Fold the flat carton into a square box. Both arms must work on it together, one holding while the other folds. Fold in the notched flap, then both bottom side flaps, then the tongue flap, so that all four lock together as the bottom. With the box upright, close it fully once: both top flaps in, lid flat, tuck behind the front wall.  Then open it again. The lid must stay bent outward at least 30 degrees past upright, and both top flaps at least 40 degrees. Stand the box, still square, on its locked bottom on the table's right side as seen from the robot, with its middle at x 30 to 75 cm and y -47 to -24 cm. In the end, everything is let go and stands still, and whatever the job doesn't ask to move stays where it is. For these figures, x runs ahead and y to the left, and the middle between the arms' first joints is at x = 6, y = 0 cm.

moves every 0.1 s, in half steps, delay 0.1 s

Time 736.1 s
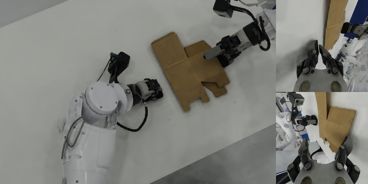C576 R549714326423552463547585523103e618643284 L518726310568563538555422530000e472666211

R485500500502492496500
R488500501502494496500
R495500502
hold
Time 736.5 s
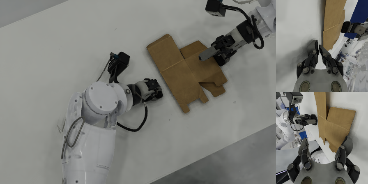C576 R546714326426554460548584526103e614643285 L518726310568563538555422530000e472666211

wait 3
L501502498
L501504498
L500504500
L500504500
L501504498
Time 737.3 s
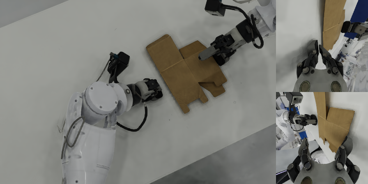C576 R546714326426555460548584526103e614643286 L518726310568563538555422530000e472666211

L501504498
L501504498
L501504498
L501504498
L501504498
L501504498
L501504498
L501504498
L501504498
L501504498
R494500495 L501502498
R487500490
R486500487
R493502490
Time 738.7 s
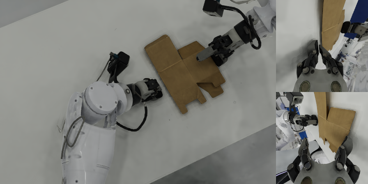C576 R544714325426555460548584526103e614643285 L518726310568563538555422530000e472665211

R494502493
R492502494
R491502491e506488505
R489500490e506488505
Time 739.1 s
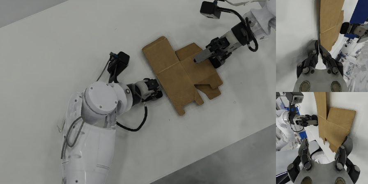C576 R542715324426555460548584526103e615643285 L518726310568563538555422530000e472665211

R494498495
R496498498
hold
hold
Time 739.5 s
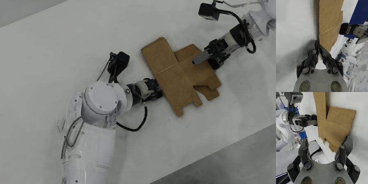C576 R542715323427555460548584526103e616641286 L518726310568563538555422530000e472665211

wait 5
R496490498502500496500
R495482497506500492500
R491480496508500488500
R490480493508498488500
R483476490509498484500
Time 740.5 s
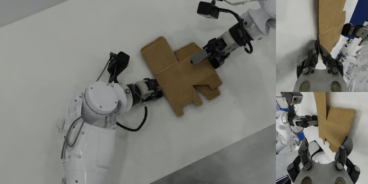C576 R541712323430561463554579528103e620638285 L518726310568563538555422530000e472665211

R477472487512498479500
R467468480515498478500
R460468477515496478500
R455472473514494480500
